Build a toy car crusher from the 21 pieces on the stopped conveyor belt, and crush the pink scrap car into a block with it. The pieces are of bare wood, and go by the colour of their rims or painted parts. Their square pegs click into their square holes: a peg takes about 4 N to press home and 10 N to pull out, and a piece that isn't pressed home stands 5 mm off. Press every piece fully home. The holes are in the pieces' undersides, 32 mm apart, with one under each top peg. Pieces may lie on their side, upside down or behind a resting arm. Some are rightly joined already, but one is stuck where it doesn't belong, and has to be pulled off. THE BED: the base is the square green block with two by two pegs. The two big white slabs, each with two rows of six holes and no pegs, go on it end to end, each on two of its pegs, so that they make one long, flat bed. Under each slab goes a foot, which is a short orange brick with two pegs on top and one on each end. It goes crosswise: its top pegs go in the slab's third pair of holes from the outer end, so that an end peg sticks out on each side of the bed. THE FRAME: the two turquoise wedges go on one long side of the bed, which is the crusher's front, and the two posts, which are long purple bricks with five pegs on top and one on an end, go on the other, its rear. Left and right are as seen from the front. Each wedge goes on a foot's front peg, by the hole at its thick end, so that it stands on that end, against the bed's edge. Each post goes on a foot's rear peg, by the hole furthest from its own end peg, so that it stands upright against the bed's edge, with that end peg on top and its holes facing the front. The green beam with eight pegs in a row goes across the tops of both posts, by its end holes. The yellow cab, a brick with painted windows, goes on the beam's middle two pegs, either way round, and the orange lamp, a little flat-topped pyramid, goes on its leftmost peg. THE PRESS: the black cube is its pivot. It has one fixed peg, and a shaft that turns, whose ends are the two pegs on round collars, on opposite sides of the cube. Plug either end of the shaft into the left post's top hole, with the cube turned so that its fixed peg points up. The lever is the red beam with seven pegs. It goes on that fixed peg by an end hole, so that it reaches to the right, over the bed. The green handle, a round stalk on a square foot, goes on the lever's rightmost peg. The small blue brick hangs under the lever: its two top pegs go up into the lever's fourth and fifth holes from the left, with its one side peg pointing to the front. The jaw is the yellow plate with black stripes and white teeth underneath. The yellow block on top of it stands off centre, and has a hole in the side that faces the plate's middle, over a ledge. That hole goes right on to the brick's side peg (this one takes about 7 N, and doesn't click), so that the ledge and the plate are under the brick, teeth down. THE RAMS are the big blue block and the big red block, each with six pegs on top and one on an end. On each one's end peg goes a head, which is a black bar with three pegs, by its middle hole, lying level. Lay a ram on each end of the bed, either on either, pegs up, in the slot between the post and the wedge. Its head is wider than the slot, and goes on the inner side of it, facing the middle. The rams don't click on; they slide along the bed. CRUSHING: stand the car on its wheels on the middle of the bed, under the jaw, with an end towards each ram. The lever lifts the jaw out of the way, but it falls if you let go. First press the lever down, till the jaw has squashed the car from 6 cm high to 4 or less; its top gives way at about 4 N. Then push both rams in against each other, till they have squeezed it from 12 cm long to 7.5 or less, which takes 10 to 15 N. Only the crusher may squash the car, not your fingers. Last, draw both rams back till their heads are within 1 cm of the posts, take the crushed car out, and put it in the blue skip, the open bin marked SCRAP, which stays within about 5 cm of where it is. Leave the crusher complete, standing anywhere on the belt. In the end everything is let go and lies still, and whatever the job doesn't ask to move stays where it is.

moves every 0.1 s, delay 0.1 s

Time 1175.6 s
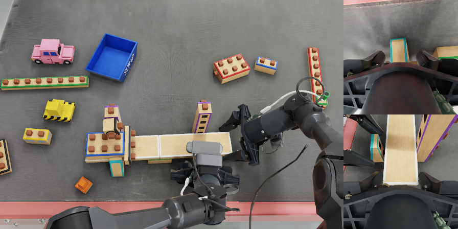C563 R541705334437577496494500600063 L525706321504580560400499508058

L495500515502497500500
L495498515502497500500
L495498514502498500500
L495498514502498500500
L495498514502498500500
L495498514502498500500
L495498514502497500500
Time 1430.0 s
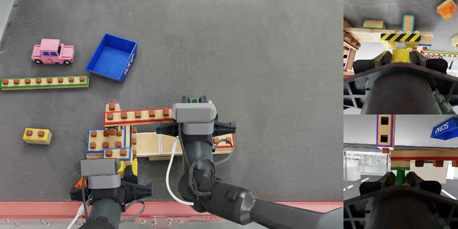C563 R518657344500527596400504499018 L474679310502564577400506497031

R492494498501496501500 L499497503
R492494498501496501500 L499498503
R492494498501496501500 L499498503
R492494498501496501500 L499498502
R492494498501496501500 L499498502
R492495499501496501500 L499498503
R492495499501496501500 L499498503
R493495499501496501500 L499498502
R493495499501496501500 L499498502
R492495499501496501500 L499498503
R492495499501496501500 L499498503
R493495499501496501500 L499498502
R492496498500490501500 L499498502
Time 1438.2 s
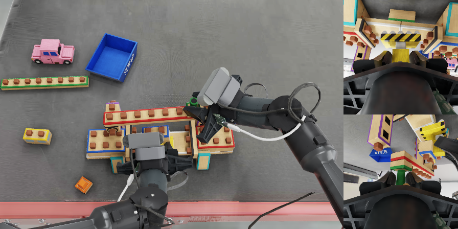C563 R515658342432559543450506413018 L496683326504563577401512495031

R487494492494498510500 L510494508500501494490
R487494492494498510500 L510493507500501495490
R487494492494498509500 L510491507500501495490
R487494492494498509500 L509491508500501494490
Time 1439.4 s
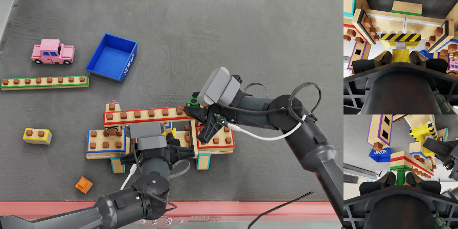C563 R514658342431559542451505413018 L497683331504563577401514494031

R487494492495498509500 L507492499500501496490
R487494492494499509500 L507492499500501496490
R487494493494499509500 L507492499500502495490
R487494493495498509500 L507492499500502495490
R487494492495498509500 L507492499500501496490
R487494492495498509500 L506492499500501496490
R487494493495499509500 L506492499500501496490
R487494493495499509490 L507489500500501495490
R487494493494498509490 L507487501499501494490
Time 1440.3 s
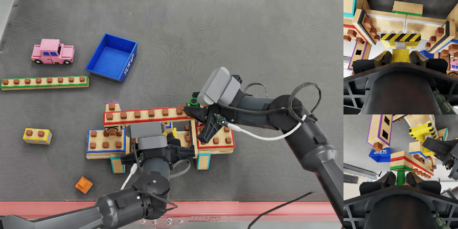C563 R514658342431559542451505413018 L498683331505563577401514494031

R487494493494498509483 L508485501499502493490
R487494492495498509483 L508484501499502493490
R487494492495498509483 L509485500499502493490
R487494492495498509490 L509486499500502493490
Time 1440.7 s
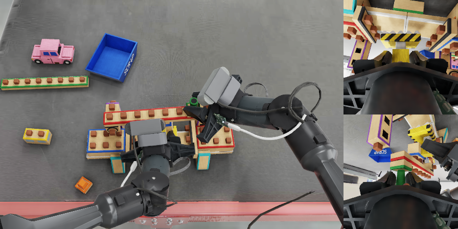C563 R514658342431559542451505413017 L498682332505564577401515494031

R487494492495499509490 L508487498500502493490
R487494492495499509490 L508488498500502493490
R487494492495499509490 L507488498500502494490
R487494492495498509490 L507488498500502494490
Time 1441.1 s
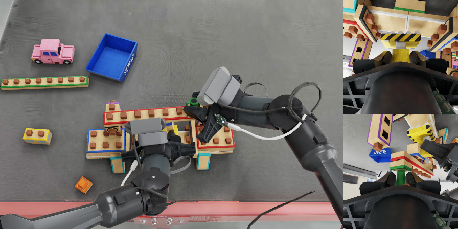C563 R514658342431559542451505413017 L498682332506564577401516494031

R487494493495498509490 L507488498500502494490
R487494493495499509490 L507488498500502494490
R488494493495499509490 L507488498500502494490
R488495493495499509490 L507488498500502494490
R488494493495499509490 L506489498500501495490
R488494493495499509490 L504491499500501496490
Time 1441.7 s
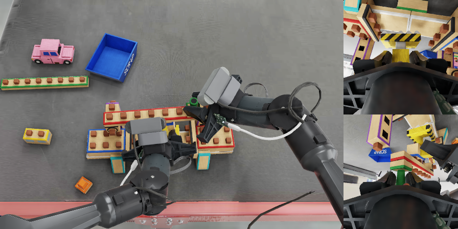C563 R514658342431559542451505413017 L499680332509564577402519495031

R488494493495499509490 L502495499
R488495493495499508490 L502495500
R488495493495498508490 L503496499
R488494493495499509490 L503496499
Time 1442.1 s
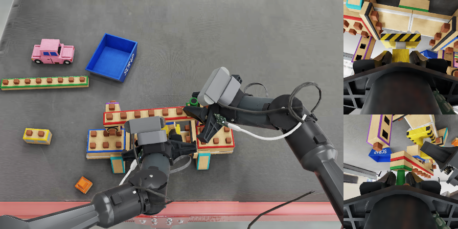C563 R514658342431559542451505413017 L499680332509564576402520495031

R488494493495499509490 L503496499
R488494493495499508490 L503496499
R488495493495498508490 L503496499
R488494493495499509490 L503496499
R488494493495499508490 L502496500
R488495493495499508490 L502496500
R488494493495499509490 L501497500
R488495493495499508490 L501497500
R488495493495499508490 L501497500
R488494493495499508490 L501497500
R488494493495499508490 L501497500
R488494493495499509490 L501497500
R488495493495499508490 L501497500
R488495493495498508490 L501497500
R488494493495499508490 L501497500
R488494493495499508490 L501498500
R488495493495498508490 L498500501501499501490
R488495493495498508490 L496502502502498503490
R488496493495498508490 L497498503502499503490
R488496493495498508490 L498495503502500502490
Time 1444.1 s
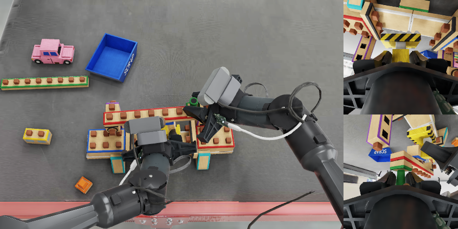C563 R514657342431559542451505413017 L499680332509564576402520495031

R488498492494498508490 L498493504503500502490
R488499492494498507490 L499490505503500501490
R489499493494499507490 L501492503503500501490
R489498494494499507490 L502492501503501501490
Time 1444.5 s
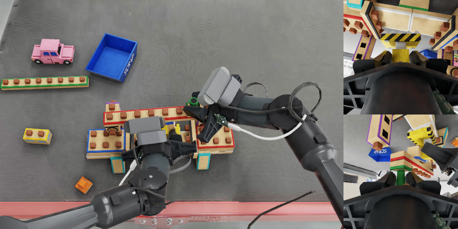C563 R514657342431559542451505413017 L499679332509564577402520495031

R489498495495500508490 L505493498502502500490
R490498496495500508490 L508493497502503500490
R489498496495500508490 L512492496502504499490
R488497495495499508490 L516491495502505499490
R488497494494499508490 L518490495503506498490
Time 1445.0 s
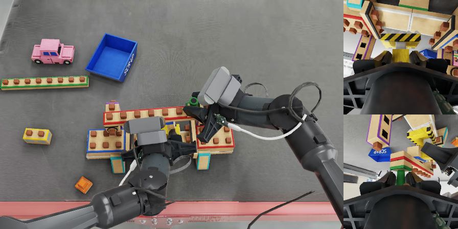C563 R514657342431559542451504413017 L499679332508564577402519495031

R487498493494498508490 L519489496503507498490
R487498493494499508490 L516490497503506499490
R488498493494499508490 L513490498503505499490
R488499493494499508490 L513490498503505499490
R488499493494498507490 L511491499503504499490
R488499493494498507490 L508491500503503500490
R488499493494499507490 L505492501503502501490
R488499493494499507490 L505492501503502500490
R488499493494498507490 L506492501503502500490
R488499493494499507490 L506492500503502500490
R488499493494499507490 L506492500503502500490
R488499493494499507490 L506492500503502500490
R489499493494498507490 L507492500503502500490
R489499493494498507490 L507492500503502500490
R489499493495498507490 L507492500503502500490
R490499494495499507490 L507492500503502500490
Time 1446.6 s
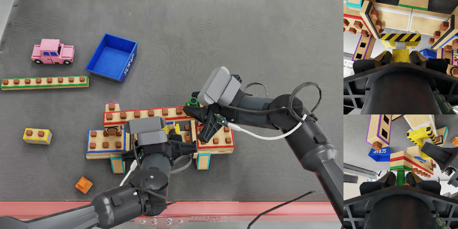C563 R514657342431559542451504413017 L499679331507563577402519494031

R490499494495499506490 L508492500503503499490
R490500494495499506490 L507492501503503499490
R490500493494499506490 L507493501503502500490
R490500493494499506490 L507493501503502500490
R490500493494499506490 L507492501503502500490
R490500493495499506490 L507492500503502500490
R490500493495498506490 L507493501503502500490
R490500493495498506490 L507493501503502499490
R489500493495498506490 L510491500504504500490
R489500493494498506490 L512490499506506500490
R489500493494499506490 L510489500507504501490
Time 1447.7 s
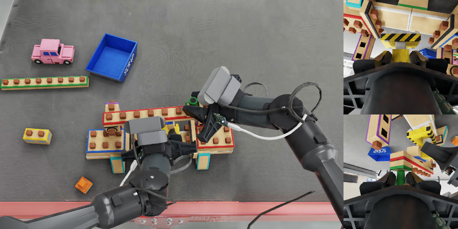C563 R514657342430558542451504413017 L499679331507563577402518494031

R490500493494499506490 L509489501508501502490
R490501493494499506490 L507489502509503504490
R490502493494498506490 L506488502509505504490
R490502493494498506490 L506488503508502503490
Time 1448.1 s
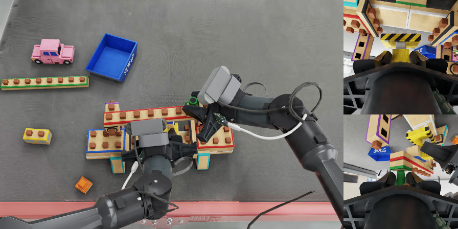C563 R514657342430558542451503413017 L498678332505560580401515495031

R490502493494498505490 L505488503508498503490
R490503493494498505490 L504487503509500504490
R491503493494499505490 L502487504509504504490
R491503493494499505490 L501487505509501503490
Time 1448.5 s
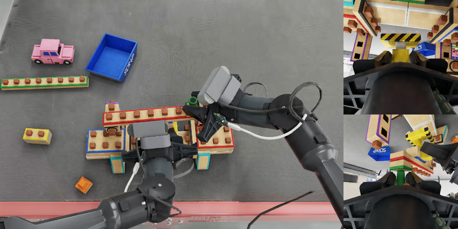C563 R514657342430558542451504413017 L498678332502557582401511495031

R491504493494498505490 L500486505509497504490
R491504492494498505490 L498485506509498504490
R492505492494498504490 L496485506509500505490
R492504493494498504490 L496484506507500503490
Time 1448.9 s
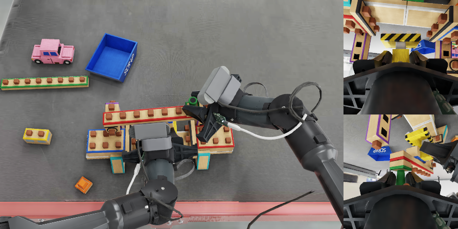C563 R514657342430558542451504413017 L498678332500555584401509494031

R492504493494498505490 L497484505506499502490
R492504493494499505490 L497483505505499502490
R492504493494499504490 L497483505506499502490
R492504493494499505490 L497483505506499502490
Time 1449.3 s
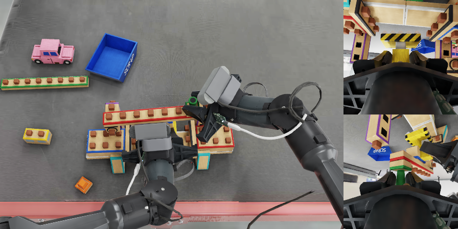C563 R514657342430558542451504413017 L498678332500554584400508495031

R492504493494498505490 L497483505506499502490
R492504493494498505490 L497484506506499502490
R492504493494498505490 L497483505506499502490
R492504493494499504490 L497483505506499502490
R492504493494499504490 L497483505506499502490
R492504493494499505490 L497483506506499502490
R492504493494498505490 L497483505506499502490
R492505493494498504490 L497485505505499502490
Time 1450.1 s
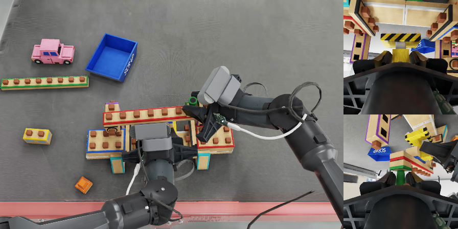C563 R514657342430558542451503413017 L498678332500554584400508495031

R492504493495498504490 L497485505505499501490
R492504493495498504490 L497485505505499501490
R492504493495498504490 L498485505505499501490
R492504493494498504490 L498485505505499501490
R492505493494498504490 L497485505505499501490
R492504493494498504490 L497485505505499501490
R492504493495498504490 L498485505505499501490
R492504493495498504490 L497485505505499501490
R492504493495498504490 L497485505505499501490
R492503493495498505508 L498485505505499501490
R491502494495499505500 L498485505505499501490
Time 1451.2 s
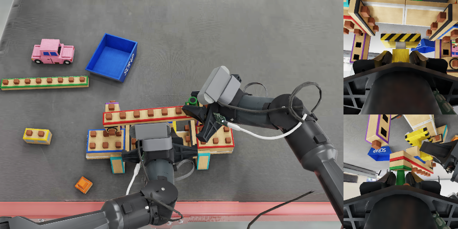C563 R514657342430558542451503413017 L497678332500554584400508495031

R490502493495494505500 L498485505505499501490
R489502491494489505500 L498486505505499501490
R489502491495485505500 L498486505505499501490
R490503489495483505500 L498488504505499501490
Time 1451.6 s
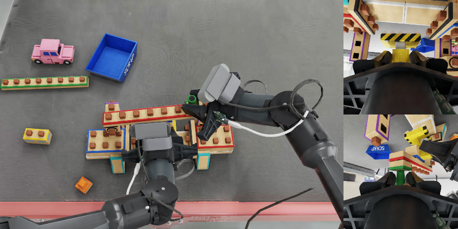C563 R513655342428557539454503411018 L497677333499554584400508494031

R491504488496483505500 L498489504504500501490
R491503487496482505500 L498489504504500501490
R492504487496486504500 L498490504504500501490
R492503487495490504500 L498490504504500501490
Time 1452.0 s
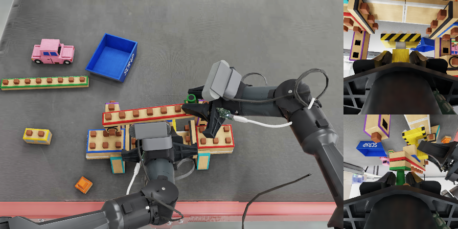C563 R512655342422556529467503406018 L497677333499554584401508494031

R492503488495494504500 L498490504504500501490
R492503488495495504500 L498490504504500501490
R492504488495495504500 L498490504504500501490
R492504488495495504500 L499491503504500501490
R492504488494495504500 L499491503503500501490
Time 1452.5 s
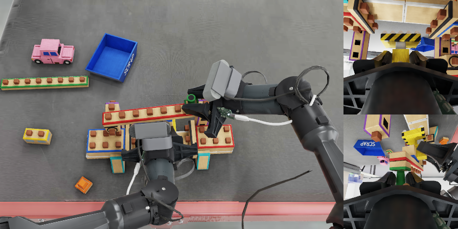C563 R512655342422556527469503405018 L497677333499553585400508494031

R492504488494495504500 L498492503503500501490
R492504488494495504500 L499492503503500501490
R493504488494495504500 L499492503503500501490
R493505488494495504500 L498492503
R493505488494495504500 L498492502
R492505488494495504500 L499492502
R493505488494495504500 L498493502
R493505488494495504500 L498492502
R493505488494495504500 L498492502
R492505488494495504500 L498492502
R494511488493495501490 L499495501500501499490
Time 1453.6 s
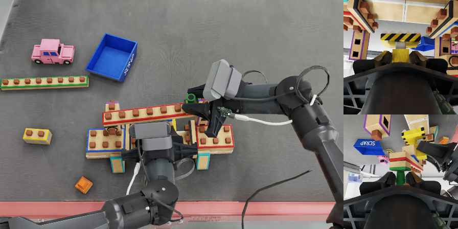C563 R512654342421555527469503405018 L497676333499553585400508494031

R497516488493496498490 L500497500498502497490
R497516488493496498490 L500495501499502497490
R497516488494495498490 L500493502
R499521488493495496490 L499483505504501498490
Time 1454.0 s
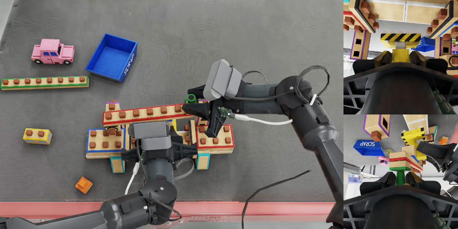C563 R512655342421556527469502405017 L497676333500553585401509495031

R501526487493494494490 L497472508508501499490
R502530487492494493490 L496465510509501499490
R504534486491494492490 L495457512510501499490
R503533486491494493490 L495459511511500500490
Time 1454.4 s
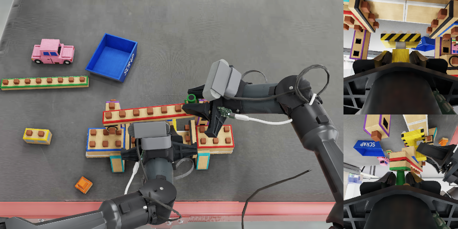C563 R512655342422557527469503405017 L497676333501553585400508496031

R502532486491494494490 L495461510512499501490
R501530486491494495490 L495462510512499498490
R501531486491494495490 L495463509512499496490
R501532485491494495490 L497465508510499494490
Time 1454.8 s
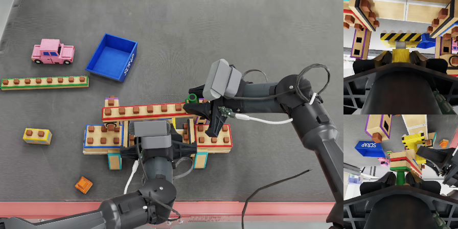C563 R513655342423558527469504405017 L497674334500550586400506497031

R501532485491494495490 L498466508508500493490
R501532485491494495490 L497466507506500494490
R501532485491494495490 L497466507505500496490
R501532485491494495490 L497465507507499498490
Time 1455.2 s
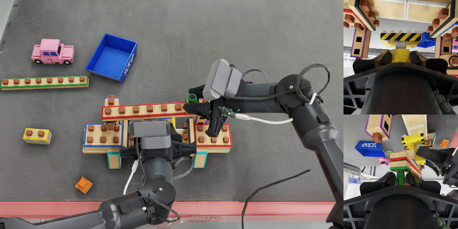C563 R513655342423558527469504405017 L497674334501550587400506497031

R501532485491494495490 L496465507508498499490
R500532485491494495490 L496465508510498497490
R500532485491494495490 L497466508511498495490
R498525486492494497490 L499479504505499495490
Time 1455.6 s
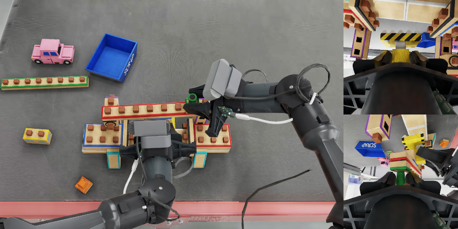C563 R513655342423558527469504405017 L497674334500550586400506497031

R496520486492495499490 L501489501500499495490
R495518487492495500490 L501494500498499495490
R494515487493495501490 L502499498497499495490
R494512488494496502490 L503503497496499496490
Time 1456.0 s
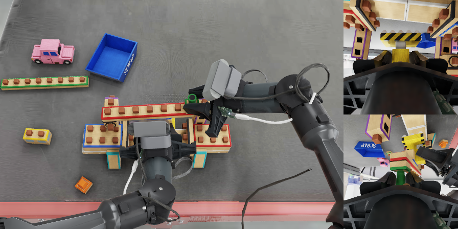C563 R513655342423558527470504405017 L497675334500551586400506496031

R493509488495496502490 L504505497495500496490
R493507488495496502490 L504508496495500496490
R493505489496496503490 L505510496495500496490
R493505489496496503490 L505510496495500496490
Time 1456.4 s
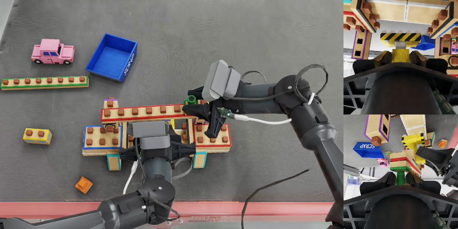C563 R512656341423558526470503405017 L496675333500553585400507495031

R493503490496496503490 L505512495494500496490
R492501490496496504490 L506514495493500496490
R492499490496497504490 L506516494493500496490
R492498490497497504490 L506517494493500496490
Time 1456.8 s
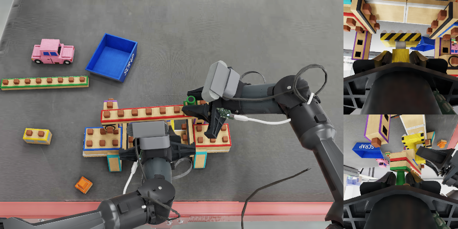C563 R512656341423558525470502405017 L496676333499554584400507495031

R493497490497497504490 L507516495494501496490
R493497490497497504490 L507515495494501497490
R493497490497497504490 L507515495494501497490
R493497490497497504490 L507515495494501497490
R493497490497497504490 L507515495494501496490
R493497491497497504490 L507515495494501496490
R494497491497497504490 L507515495494501497490
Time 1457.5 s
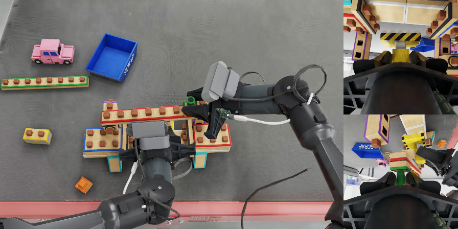C563 R512657341422557525470502404017 L496676333499554584400507494031

R494498491498497503490 L507515495494501497490
R494498492498497502490 L507515495494501497490
R494498492498497502490 L507514496495501497490
R494497492498497502490 L507514496495501497490
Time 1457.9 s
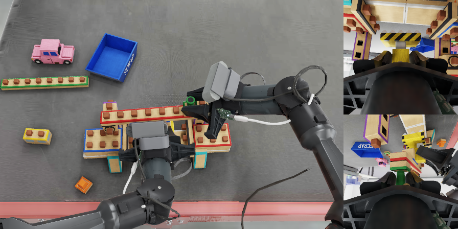C563 R512656341421557525471501404017 L496676332499555584400508494031

R494498492498497502490 L507515496495501497490
R494498492498497502490 L507515496495501497490
R494498492498497502490 L507515496495501497490
R494498492498497502490 L507515496495501497490
R494498492498497502490 L507515496495501497490
R495498492498497502490 L507514496495501497490
R495498492498498501490 L507514496495501497490
R495498493498498501490 L507514496495501498490
R495498493498498501490 L506514496495501498490
R495498493498498501490 L507514496495501498490
R495498493498498501490 L507514496495501497490
R495498493498498501490 L507514496495501497490
R495498493498498501490 L507514496495501497490
R496498493498498501490 L507514496495501498490
R496498493498498501490 L507514496495501498490
R495498493498498501490 L507514496495501498490
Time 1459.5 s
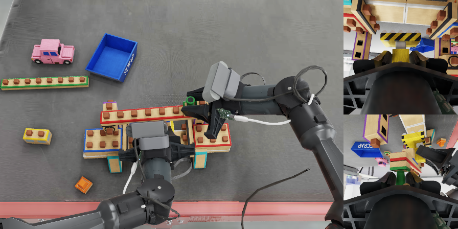C563 R512656341421556525470501405017 L496676332499555584400508494031

R498497494498498501490 L507514496495501497490
R500496496498498501490 L507514496495501497490
R502494497498497501490 L507514496495501497490
R503494497499497501490 L507514496495501498490
R502494497499498500531 L506514497495501498490
R502495498500499500531 L506514497495501498490
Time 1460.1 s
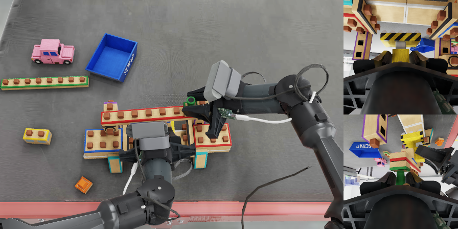C563 R512656340420556522472498404022 L496676332500555584401508494031

R502495501501500500521 L505515497495501498490
R506495509504503499500 L506515497495501498490
R507496510504504499500 L506515496495501498490
R507496510504504499500 L506515496495501498490
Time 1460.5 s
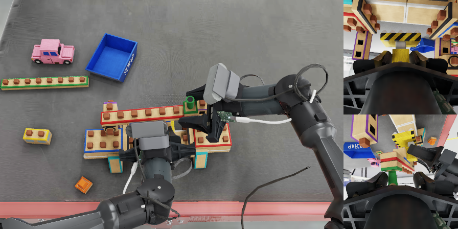C563 R511656337419556517476495403047 L496676332500555584401509494031

R507496511504504499500 L506515496495501498490
R507496511504504499500 L506515496495501498490
R507496510504504499500 L506515496495501498490
R507496511504504499500 L504514497496501499490
R507496511504504499500 L504513497496501499490
R507496510504504499500 L504512497496501499490
R507496510504504499500 L504512497496501499490
R507496511504504499500 L504512497496501499490
R507496511504504499500 L504512497496501500490
R507496510504504499500 L504512497496501500490
R507496510504504499500 L504512497497501499490
R507496511504504499500 L504512497497501499490
R507496511504504499500 L504512497497501499490
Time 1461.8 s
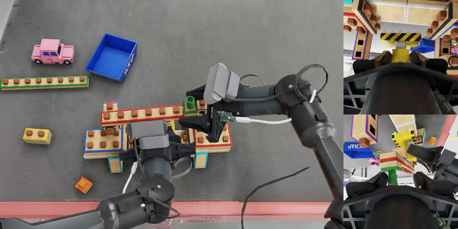C563 R511656337419556517476495403047 L496676332500555583401509494031

R507496510504504499500 L504512497497501499490
R508495515504504499500 L504512497497501499490
R510494521504504499500 L504512497497501499490
R518492520504508499500 L504512497497501499490
R527490519504512498500 L504512496497501500490
R538489516505520498500 L503512497497501501490
R547488513506525498500 L501512497498500503490
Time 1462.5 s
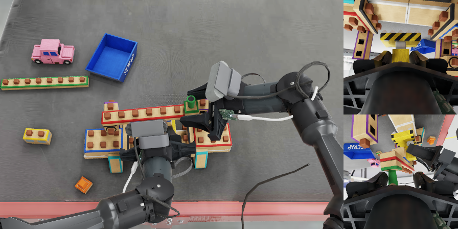C563 R512655337419556517475492404047 L497676333501555583401511494031

R554489513506528497460 L500513497498500505490
R559490514507530497460 L499514498499500507490
R551492517507526496467 L499513497499500507490
R552493517507527496487 L499514497500499508490
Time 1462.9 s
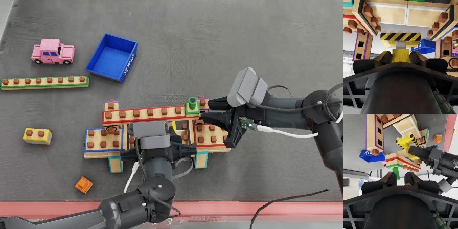C563 R524653335423556531457491410007 L497678333500555583400508495031

R552495517506527496500 L498515498500499509490
R550496517506525496500 L498514498500499508490
R547496518506525496500 L497514498500499509490
R544496518506524495500 L497514498500499509490
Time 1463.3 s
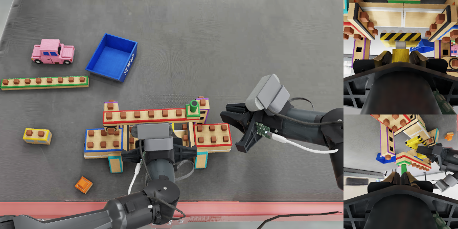C563 R533652334430556544442491419000 L497680333496555584400502495031

R542496519505523495500 L497514498500499510490
R538495520506520495500 L497512497500499508490
R536495519506519495500 L496512497500499510490
R535496519506519495500 L495513497500499511490
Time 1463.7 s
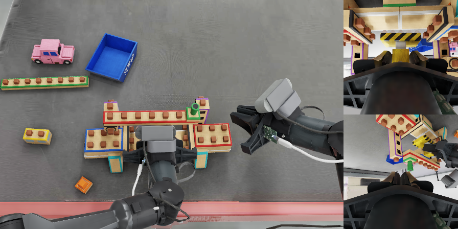C563 R539652333436556552432491427000 L496682333493554584400495494031

R533496519506517495500 L496512497500499510490
R530495520506515495500 L495512498500499510490
R528495521506513494500 L494512498500498511490
R528494521506512494500 L494512497500498512490
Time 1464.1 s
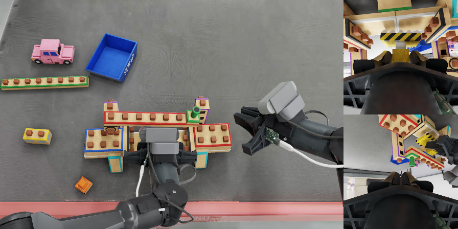C563 R541653333439556555428490431000 L495684333488553584401487495031

R527494521507512494500 L494512497499499512490
R526494521507511494500 L495510497499499509490
R526493521507511494500 L495508497499499507490
R526494521507511495500 L496506497500499506490
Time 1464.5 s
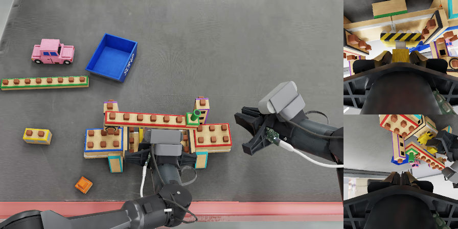C563 R541653333440557556428490432000 L495686333484552584402480495031

R526494521507511495500 L496506497500499505490
R526494520507511494500 L496505497499499505490
R526494520507511495500 L496505497499499504490
R526494521507511495500 L496505497500499504490
R526494521507511495500 L497505497500499504490
R525493521507511495500 L496505497499499504490
R525493521507511495500 L496505497499499504490
R525493521507511495500 L497505497500499504490
R525493521507511495500 L497505497500499504490
R525493521507511495500 L496505497499499504490
R525493521507511495500 L496505497499499504490
R525493521507511495500 L496505497500499504490
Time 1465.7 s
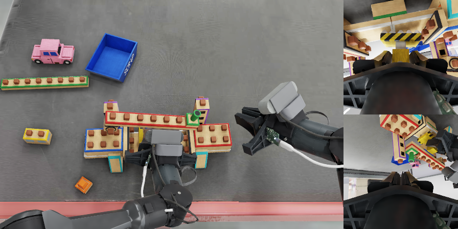C563 R542653334440557557427491432000 L495686333484552584403478495031

R522494518506510495500 L497505497500499504490
R518494515505507496500 L496505497499499504490
R512496511503505497500 L496505497499499504490
R510497509503504498500 L496505497500499504490
